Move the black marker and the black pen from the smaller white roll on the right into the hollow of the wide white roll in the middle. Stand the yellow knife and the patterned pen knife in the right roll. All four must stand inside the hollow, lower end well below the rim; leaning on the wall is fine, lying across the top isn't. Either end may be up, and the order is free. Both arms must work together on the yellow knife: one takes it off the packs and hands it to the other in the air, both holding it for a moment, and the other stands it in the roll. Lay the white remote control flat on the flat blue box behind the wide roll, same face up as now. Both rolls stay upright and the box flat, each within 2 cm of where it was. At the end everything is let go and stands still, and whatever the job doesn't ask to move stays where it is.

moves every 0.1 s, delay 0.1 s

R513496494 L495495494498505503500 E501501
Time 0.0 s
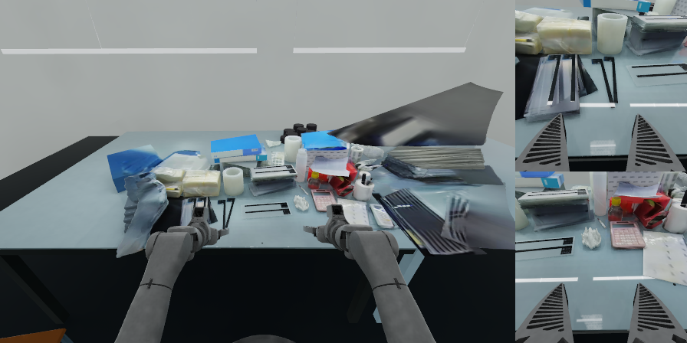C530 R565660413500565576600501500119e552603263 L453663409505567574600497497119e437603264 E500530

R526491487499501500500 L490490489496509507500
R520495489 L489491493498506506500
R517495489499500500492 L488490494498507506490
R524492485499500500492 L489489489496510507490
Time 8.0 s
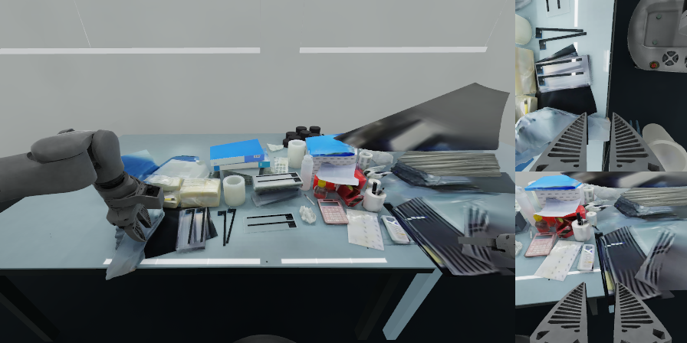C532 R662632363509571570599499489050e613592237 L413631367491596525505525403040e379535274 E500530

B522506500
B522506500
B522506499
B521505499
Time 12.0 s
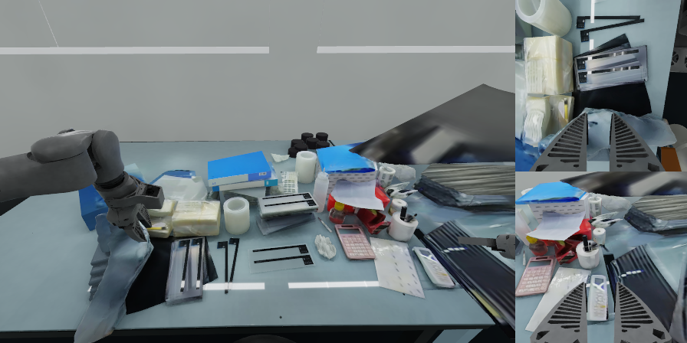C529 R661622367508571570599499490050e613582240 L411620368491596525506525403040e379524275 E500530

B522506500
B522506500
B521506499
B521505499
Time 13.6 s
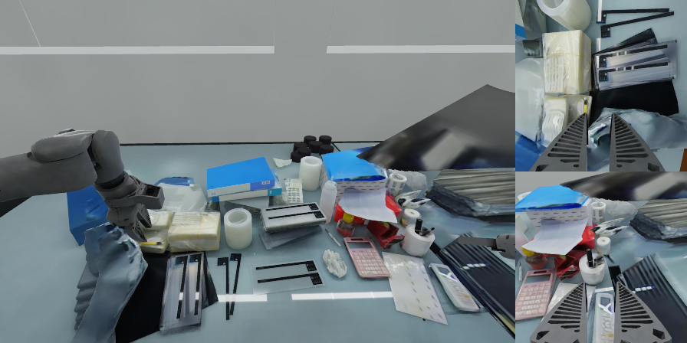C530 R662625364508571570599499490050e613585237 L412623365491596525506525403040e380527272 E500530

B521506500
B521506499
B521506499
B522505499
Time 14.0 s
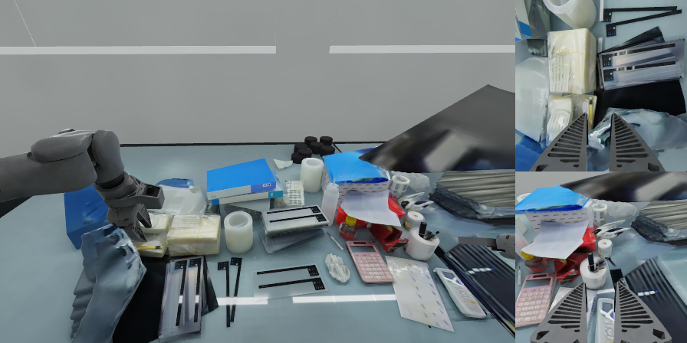C530 R661627367508571570599499490050e613587240 L411626367491596525506525403040e379530274 E500530

B522505499
B522505499
B522506500
B516505500
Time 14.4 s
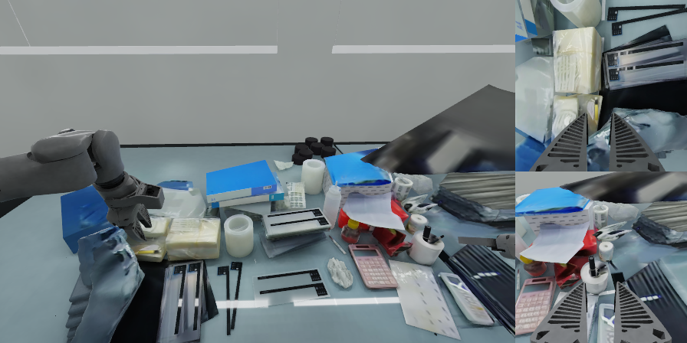C530 R661626370507571570600499491050e614586242 L412624368490596525507525404040e381528275 E500530

B511504500
B507503500
hold
hold
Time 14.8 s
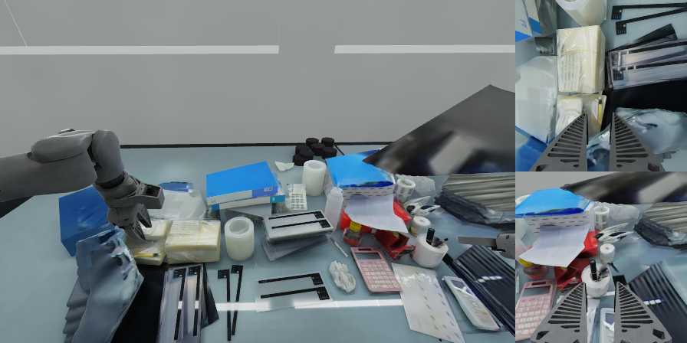C530 R663625364508571570599499489050e614585237 L413623366491596525506525403040e380527273 E500530

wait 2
R501510508500501502494
R502520517500500504494
R503521523501500504488
R504519524501500503491
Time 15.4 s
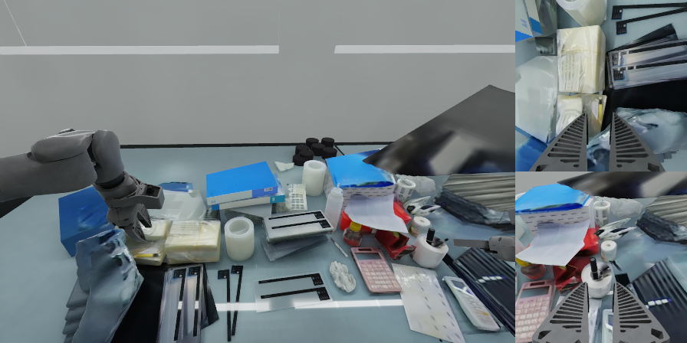C530 R663631367506572570599503489040e613585240 L413623366491596525506525403040e380527273 E500530

R504519524501499503491
R505518525502499503494
R505515522
R504512520
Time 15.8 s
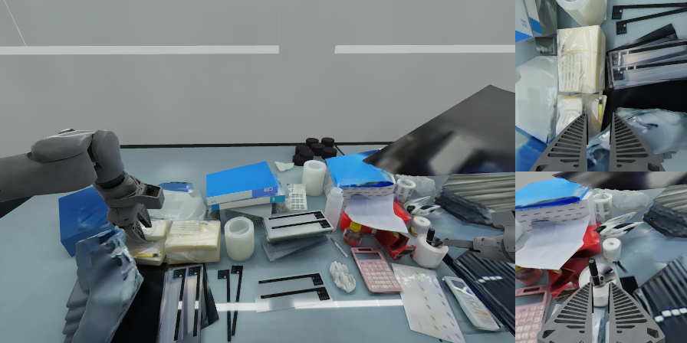C530 R664641376502571570599508490027e613586248 L413623366491596525506525403040e380527273 E500530

R502510518
R502508516
R502503510500500500494
R502498505500500500494
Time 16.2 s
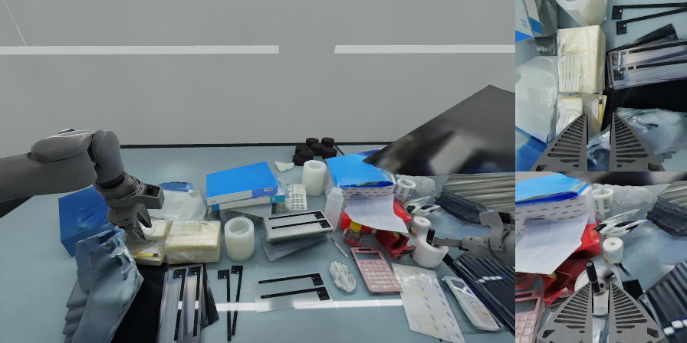C530 R664646381501571570599508490025e612586253 L413623366491596525506525403040e380527273 E500530

R501497502500500500488
R500500501500500500489
R500500501500500500492
R500500500500500500495
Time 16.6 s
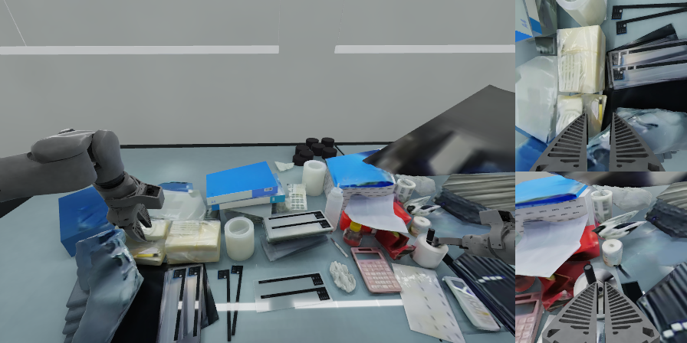C530 R665646382501571571599508490008e612586254 L413623366491596525506525403040e380527273 E500530

R499500500500500500495
R499500500500500500495
R500500500500500500495
R500494498500500500504
R501487496
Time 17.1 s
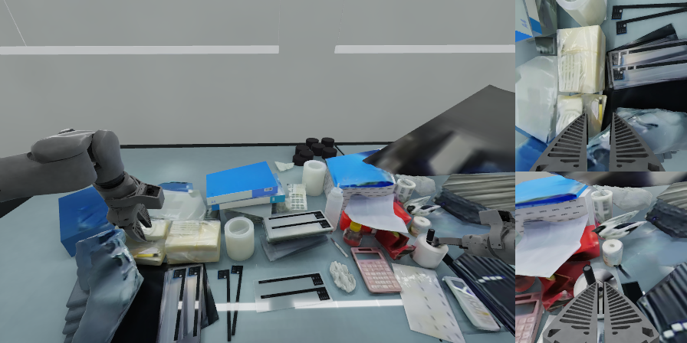C530 R664645382501571571599508490007e613586254 L413623366491596525506525403040e380527273 E500530

R501468493
R500452492
R498446493
R498447492
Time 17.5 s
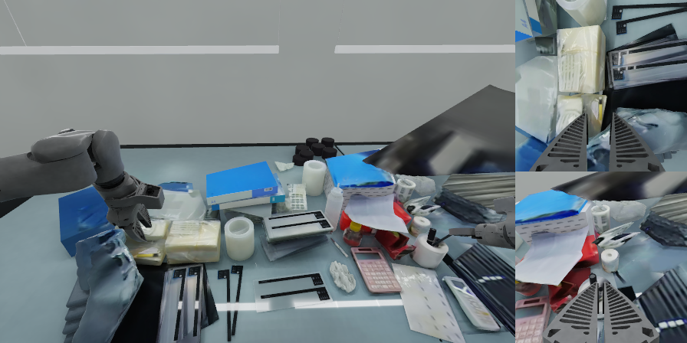C530 R666630380502570571599508489007e616582253 L413623366491596525506525403040e380527273 E500530

R498446492
R498446493e519473499
R497468496e513481498
R500493497
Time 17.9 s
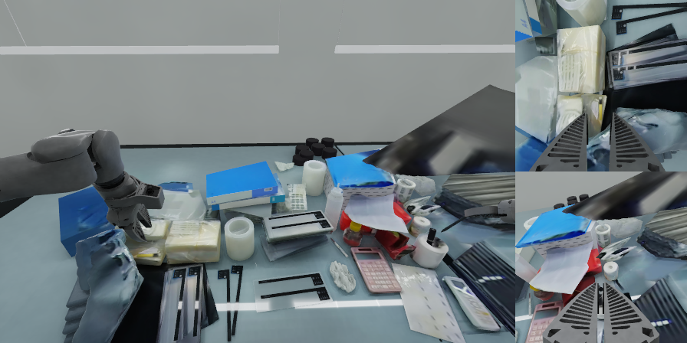C530 R666609377501570571599509490007e622575253 L413623366491596525506525403040e380527273 E500530

R498502499
hold
R498500500
R498501499
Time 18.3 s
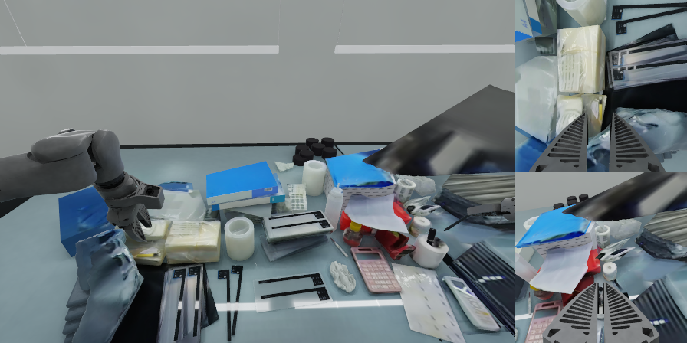C530 R666608377502571571599508490007e623573253 L413623366491596525506525403040e380527273 E500530

R499501499
hold
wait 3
R485500502500498500500
R471500503500495499500
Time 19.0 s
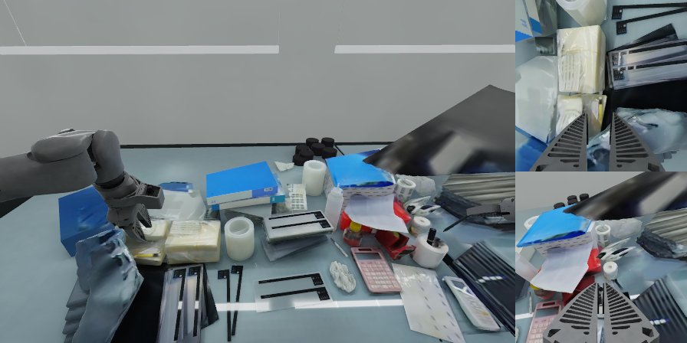C530 R665608377501571571599508490007e623573253 L413623366491596525506525403040e380527273 E500530

R464501504499494500500
R463503503499494500500
R464499504500494499500e501500495
R463500504500494499500e502498495
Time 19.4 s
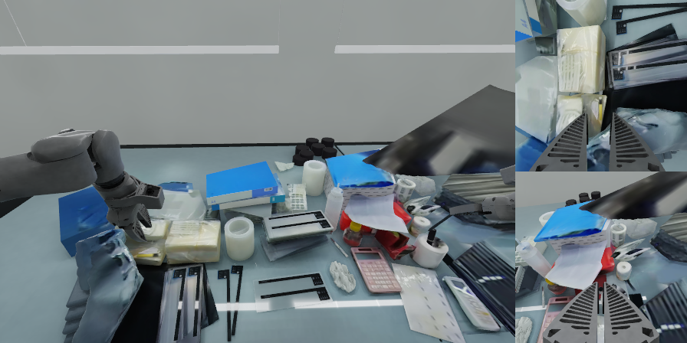C530 R651608378496571570600507498007e622575252 L413623366491596525506525403040e380527273 E500530

R466502503499495499500
R464501504499495499500
R464499505500494499500e501498501
R464497506500494500500e503495500
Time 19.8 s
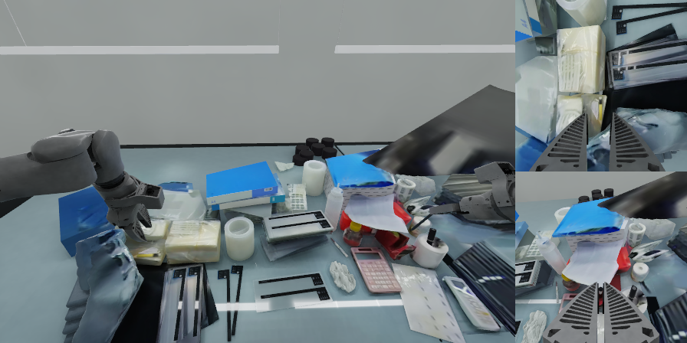C530 R636608380492572569600506506007e621576252 L413623366491596525506525403040e380527273 E500530

R467500504499494499500
R465499504500494499500
R465497505500495499500
R464498505500495499500e502496505
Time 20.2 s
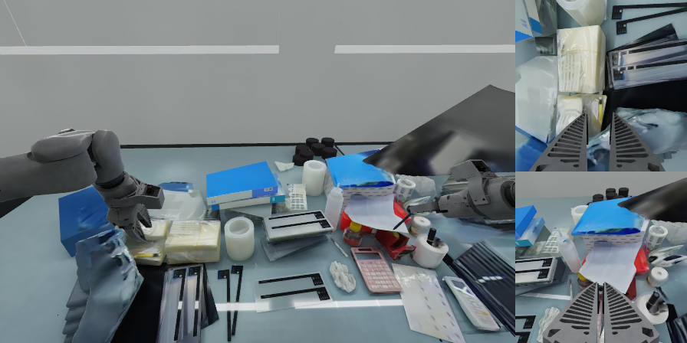C530 R621609381487573567599505514007e622575253 L413623366491596525506525403040e380527273 E500530

R466496505500494499500e503494505
R466497506500494499500
R466496507501495499500
R465495506501495499500e503493507
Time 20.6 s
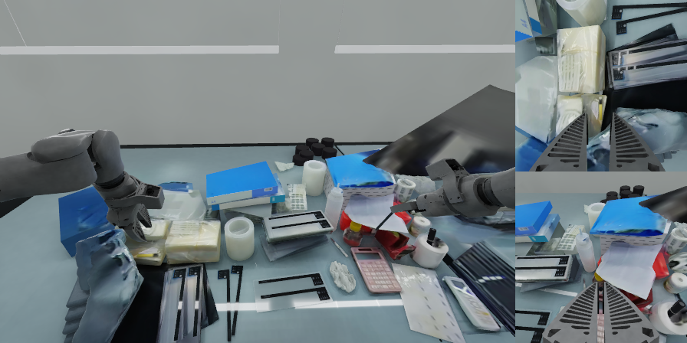C530 R607609382482574565598504521007e622575256 L413623366491596525506525403040e380527273 E500530

R464496505500494499500e507489506
R468496507500494498500
R467494508501495499500
R466491509502495499500e506487509
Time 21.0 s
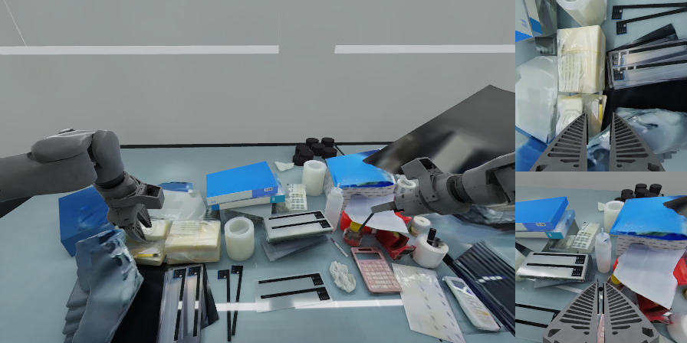C530 R592610383478575562596504529007e623572259 L413623366491596525506525403040e380527273 E500530

R465493508501494499500e510481508
R469493508501495499500
R468491509502495499500
R466491509502494499500e506483515
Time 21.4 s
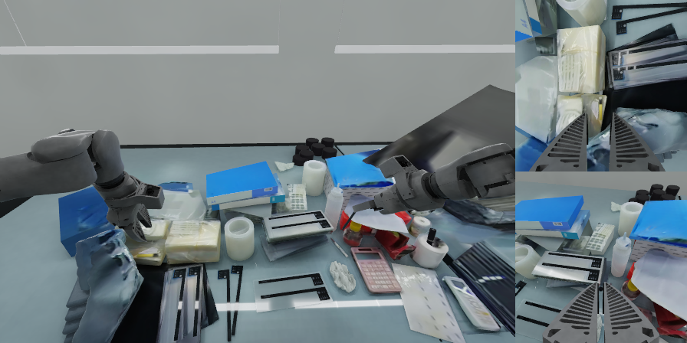C530 R577610384474576560593503537007e624568263 L413623366491596525506525403040e380527273 E500530

R465490510502495499500e506481516
R470489511502496499500
R467487512502495499500
R464488510502494500500
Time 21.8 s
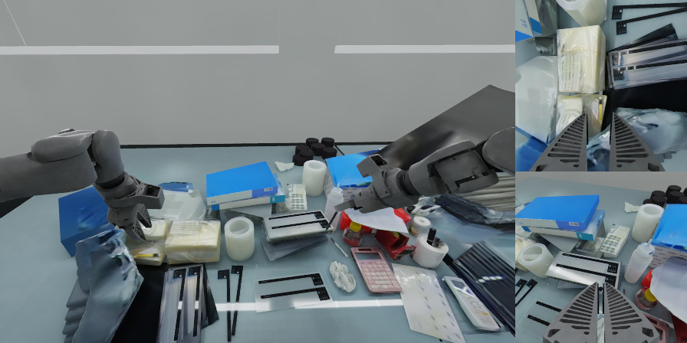C530 R563611386471577557590502543007e625564270 L413623366491596525506525403040e380527273 E500530

R463487510502494500500e493496524
R464492508501494500500e493494524
R466485513503495500500
R465488511502495500500
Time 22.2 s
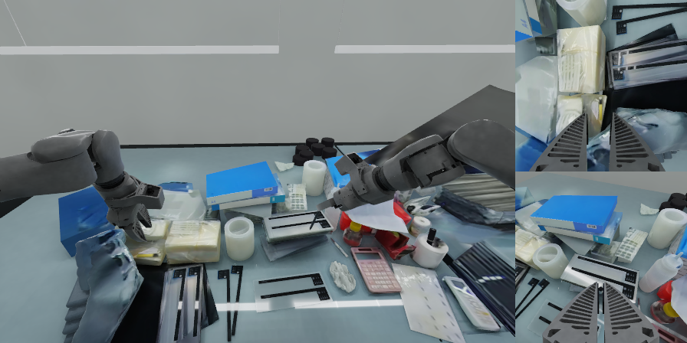C530 R548610387466577554586502551007e621564280 L413623366491596525506525403040e380527273 E500530

R462493507501494500500e487497526
R463493508501494500500e488493525
R465487512502495500500
R463489510501495500500
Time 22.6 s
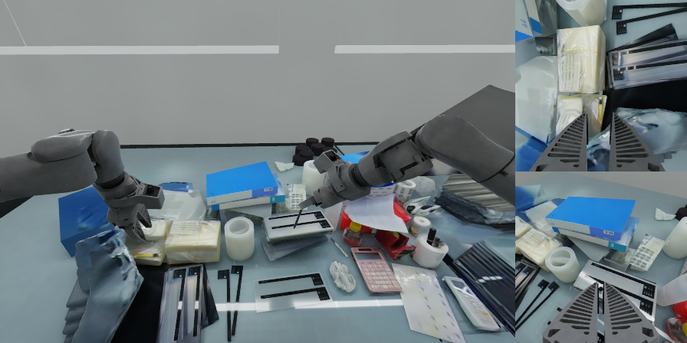C530 R533610389463578551582501558007e615565289 L413623366491596525506525403040e380527273 E500530

R462494506500494500500e484492525
R463494506500494500500e486489524
R464487512502495500500
R463490510502495500500
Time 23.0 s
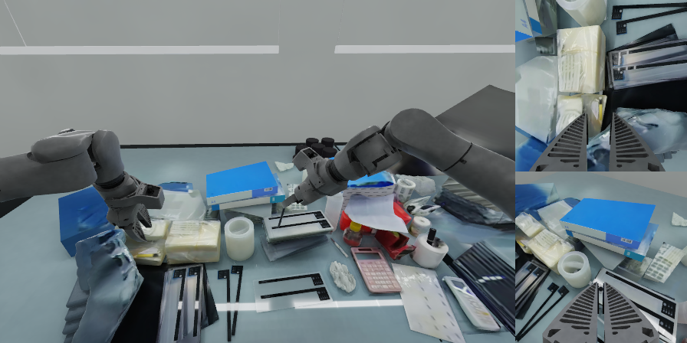C530 R519610390460578547577501564007e608563298 L413623366491596525506525403040e380527273 E500530

R464495507501494499500e482489522
R465496508501495499500e483485522
R465487514502495500500
R463490511502495500500
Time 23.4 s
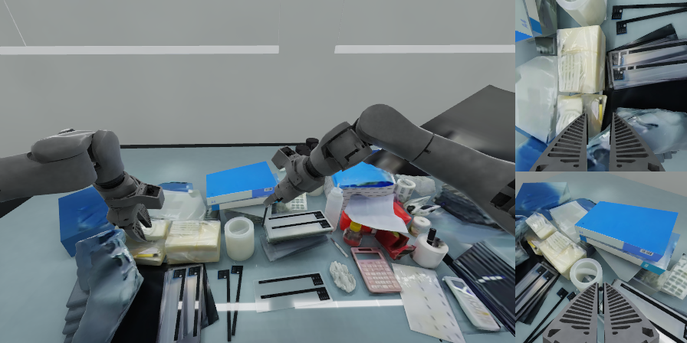C530 R504610391457579543572501570007e600560307 L413623366491596525506525403040e380527273 E500530

R463496507501494499500
R464499506500494499500e479485518
R469508506501495499500e485487513
R475509513503497500500
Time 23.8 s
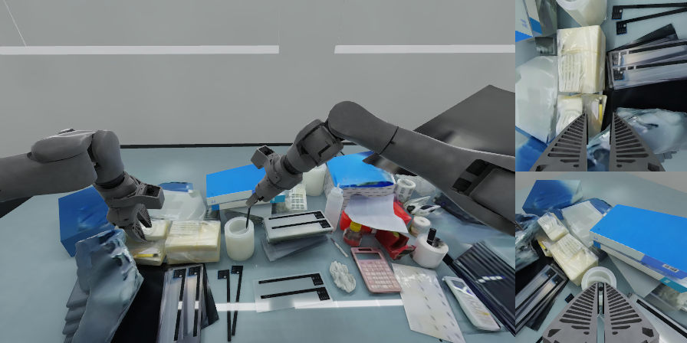C530 R490611392454580539566501575007e591558313 L413623366491596525506525403040e380527273 E500530

R484522508
R491529505
R496535502
R497536501
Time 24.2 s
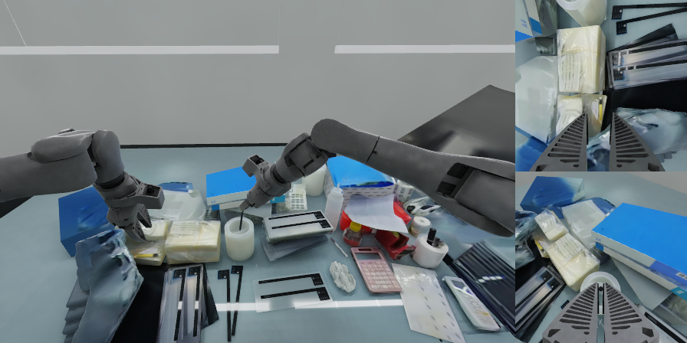C530 R484620394454579539564499577007e588560313 L413623366491596525506525403040e380527273 E500530

R498533502
R498528501
R498522502
R498513501
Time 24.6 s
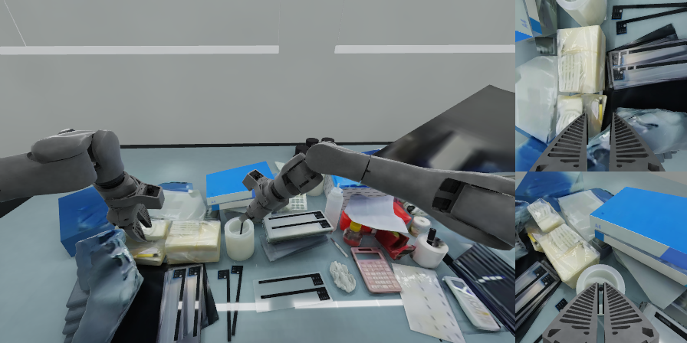C530 R484633395454579539564500577007e587565311 L413623366491596525506525403040e380527273 E500530

R498511501
R499512502
R499512502
R499509502
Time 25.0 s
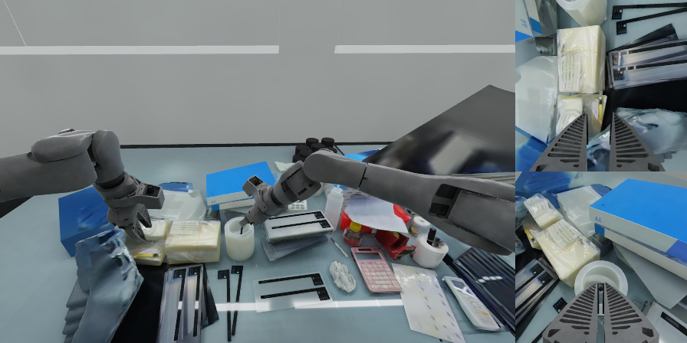C530 R483637395454580539564500577007e587567310 L413623366491596525506525403040e380527273 E500530

R499508501
R499507501
R499506501
R499506502
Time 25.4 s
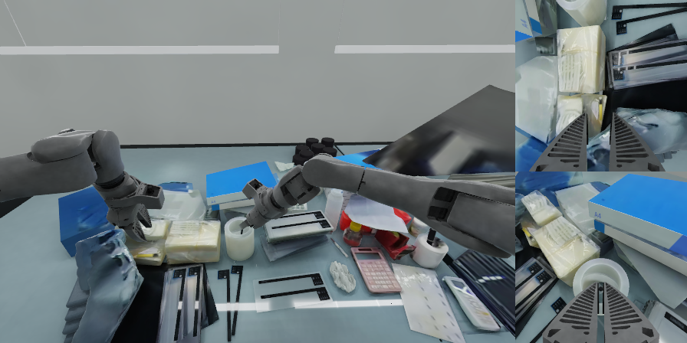C530 R483640395454579539564500577007e587568309 L413623366491596525506525403040e380527273 E500530

R499506502
R499505501
R499503501500500500516
R499502501500500500516
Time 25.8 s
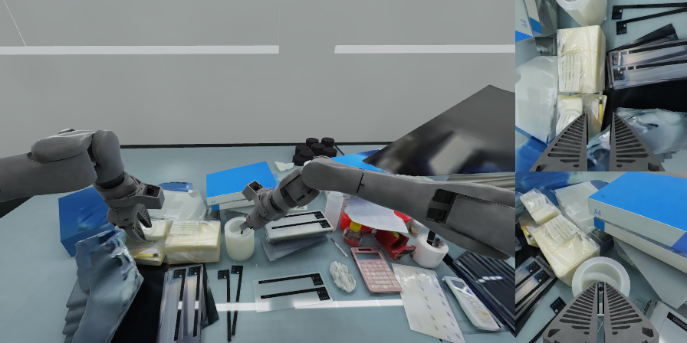C530 R483642395454580539564500577010e586568309 L413623366491596525506525403040e380527273 E500530

R499501501500499500510
hold
R500500503
R500498503
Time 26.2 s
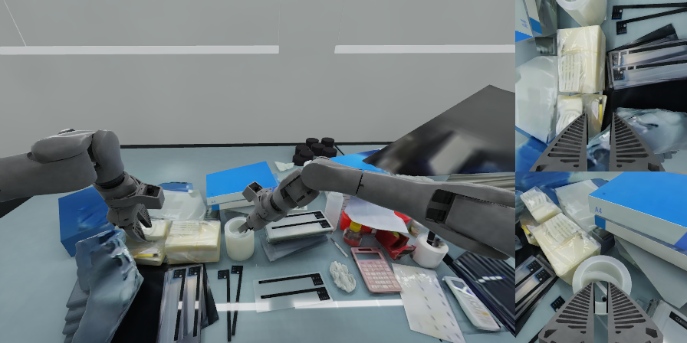C530 R483643395453580538564500577021e586568309 L413623366491596525506525403040e380527273 E500530

R500498502
hold
hold
hold
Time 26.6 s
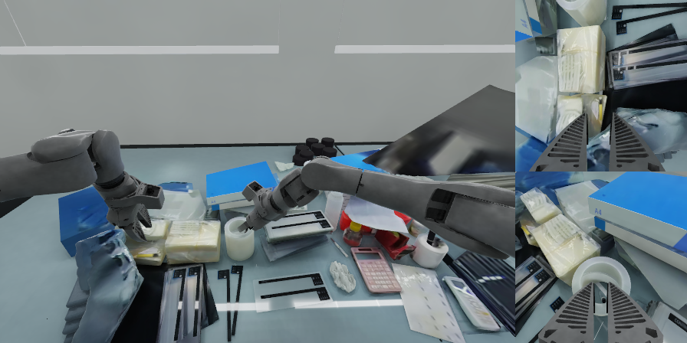C530 R483642395453580539564500577021e587568309 L413623366491596525506525403040e380527273 E500530

hold
R510481492
R520461484
R529463484501502500500
R535475487501504499500
R537489487499505499500
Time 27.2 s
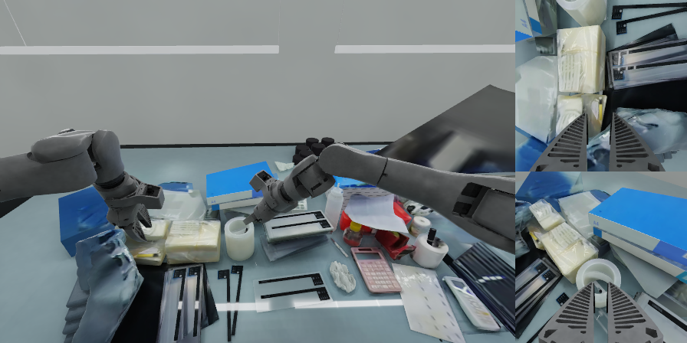C530 R491629391454578541565499576021e595565307 L413623366491596525506525403040e380527273 E500530

R537498489499505499500
R538503491500505499500
R537503492500506500500
R536503492500506501505
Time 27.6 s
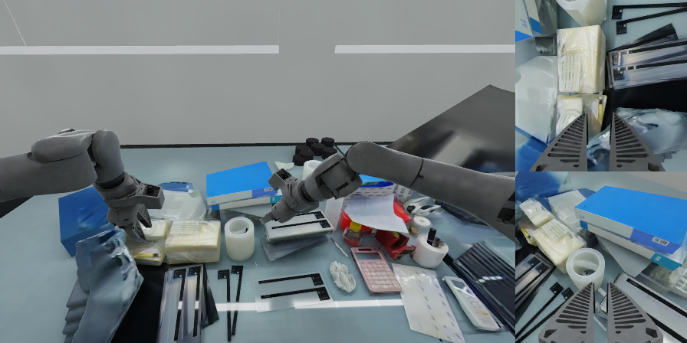C530 R506626389458579545571497571021e606563300 L413623366491596525506525403040e380527273 E500530

R536504492500506500505e521502476
R536505492499506500500e519502476
R536509488498506500500
R535506489499506500500
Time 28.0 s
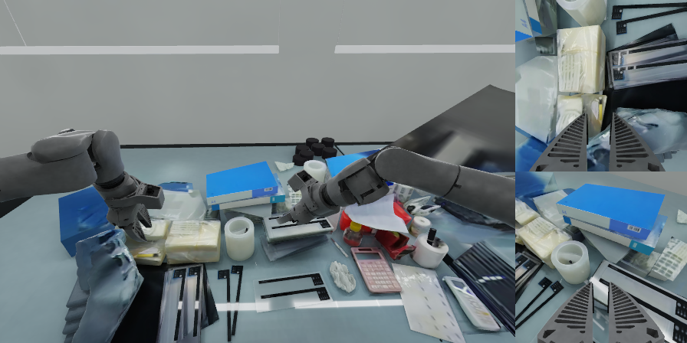C530 R521626388462578550577497564025e615562291 L413623366491596525506525403040e380527273 E500530

R535504491500506500500
R536504492500506500505
R535504492499506501505
R535504492499506501500
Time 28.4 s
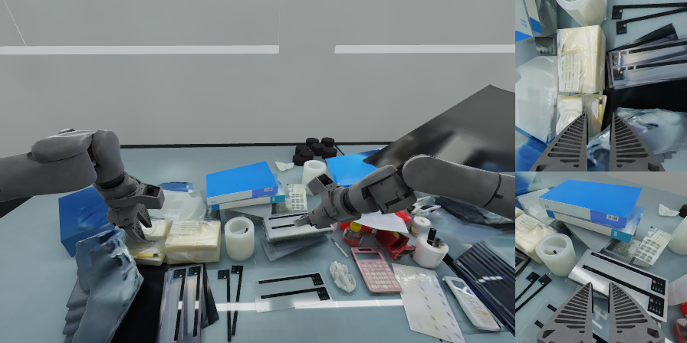C530 R536626387466577554582496557028e623559282 L413623366491596525506525403040e380527273 E500530

R535503491499506500500
R535503491500506500500
R534503492500506500500e512490474
R536504492500506500500e511489475
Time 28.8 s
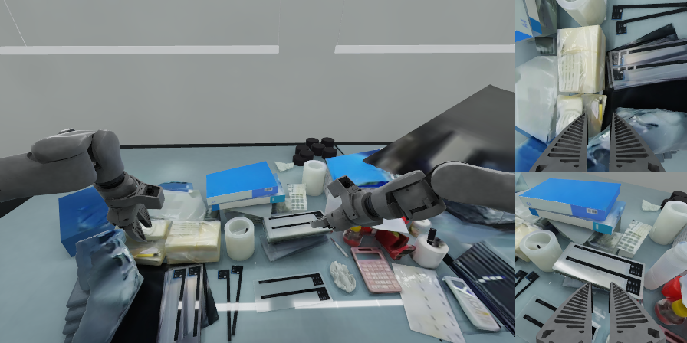C530 R550625386471576558587495550030e629553272 L413623366491596525506525403040e380527273 E500530

R534512486498506500500
R536509488499506500506
R535504491499506501505
R538522479495507501500
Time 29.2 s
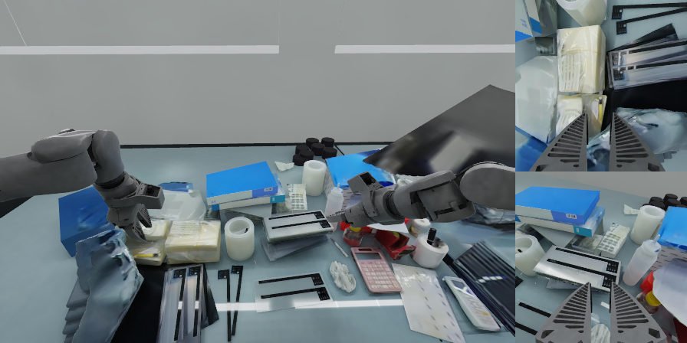C530 R564620388475573564590493543033e632549263 L413623366491596525506525403040e380527273 E500530

R541530474494507500500
R543531472494508500500e498516466
R546530473494508500500e494530466
R546531472494508500505e491538467
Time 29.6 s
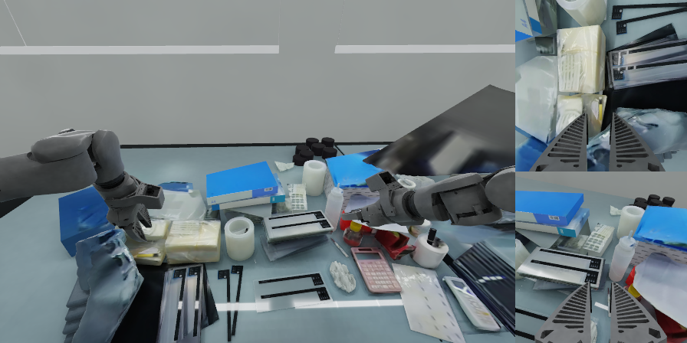C530 R578620387480572567593493535034e632552255 L413623366491596525506525403040e380527273 E500530

R538528476495507501505
R533514486498506501500
R535510489498506501500e491521483
R534510488498506501500e491521485
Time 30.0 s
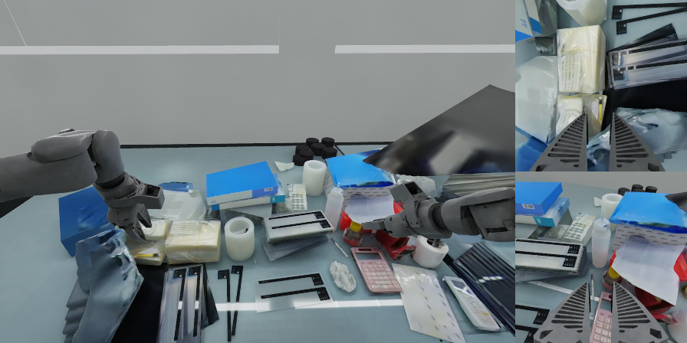C530 R595625381487574566596494526038e629562245 L413623366491596525506525403040e380527273 E500530

R534505492500507501500
R535506492500507500505
R535508490499506500505
R535507490499506500500
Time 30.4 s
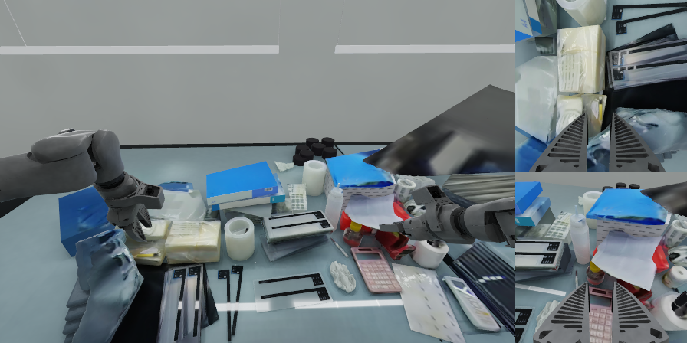C530 R609625380493573568598494517041e626568240 L413623366491596525506525403040e380527273 E500530

R535507491499506500500
R535507491499506501500
R536506492499506501500
R536505492500507500500
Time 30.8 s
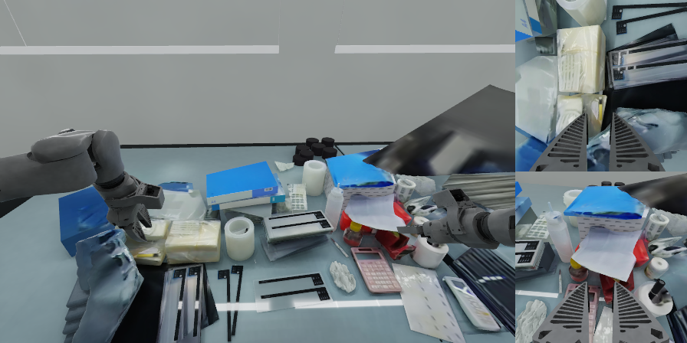C530 R624626378498572569599495509042e626569236 L413623366491596525506525403040e380527273 E500530

R536503493500507500500e495507494
R535503493500506500505e496507496
R535501495501506500505
R521501497500504500500
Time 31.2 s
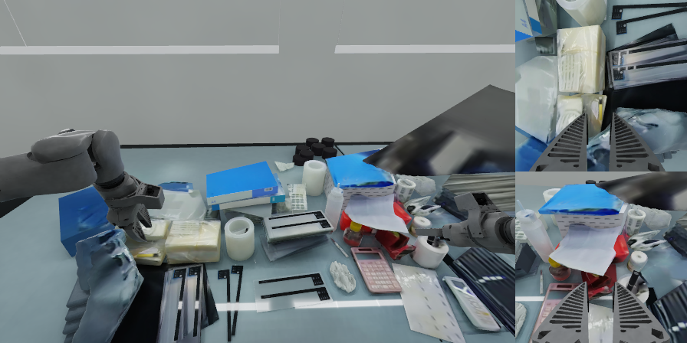C530 R639627375504572570600494500045e625570234 L413623366491596525506525403040e380527273 E500530

R519502496500503501500
R522501496500504501500
R523501496500504500500
R513501497
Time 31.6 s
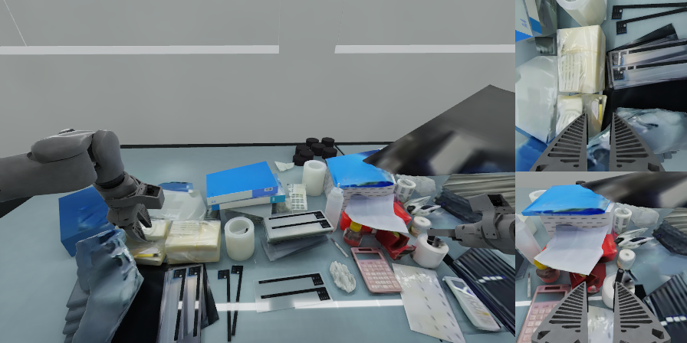C530 R648627375507571570600495495046e624570234 L413623366491596525506525403040e380527273 E500530

R511501498500502500500
R512501497500502500500
R512500498501502499500
R510501498500502500500
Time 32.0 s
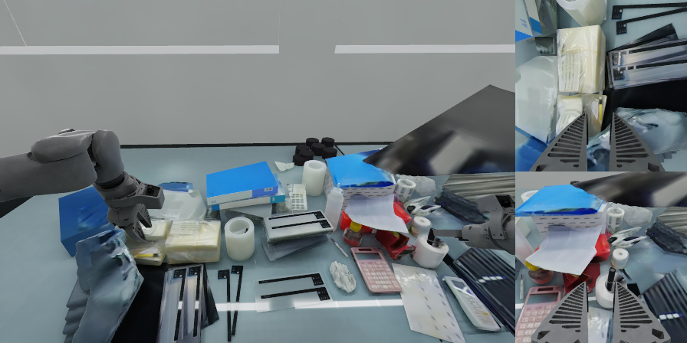C530 R652627374509571570600495492046e624570234 L413623366491596525506525403040e380527273 E500530

R508502497
R506500498500501500500
R505499499
R506500498500502500500
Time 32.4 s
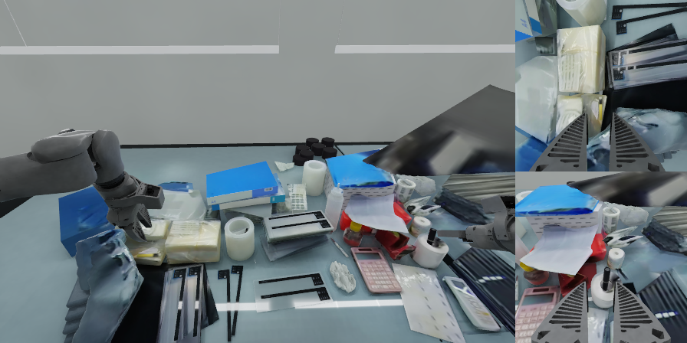C530 R655628374510571570599495491046e624570234 L413623366491596525506525403040e380527273 E500530

R507501498
R505500498
R502499499
hold
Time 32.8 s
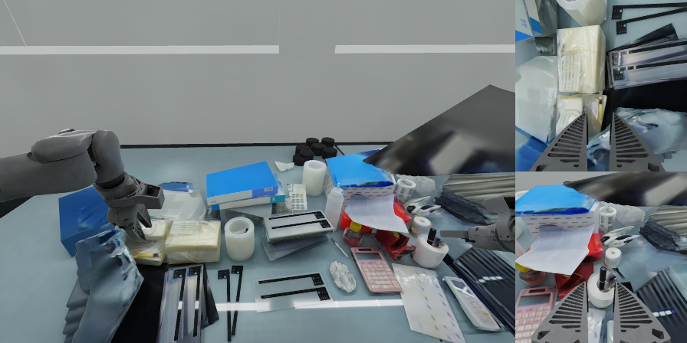C530 R657628373512571570599494489046e624571234 L413623366491596525506525403040e380527273 E500530

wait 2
R503509508
R505518517500500502500
R508516524501501502500
R510513527502501502500
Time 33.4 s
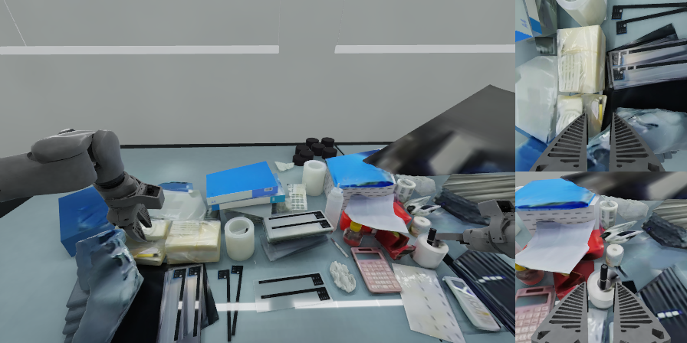C530 R658635376510572569599497489046e625571238 L413623366491596525506525403040e380527273 E500530

R509513528502501502496
R511512528
R509507526
R507504523503500500500
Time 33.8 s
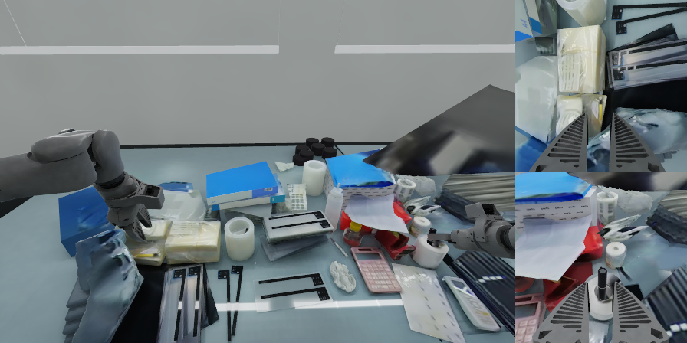C530 R660644385509572568599499488042e624572247 L413623366491596525506525403040e380527273 E500530

R505505519
R504506516
R501501511501501500494
R500497506501501500494
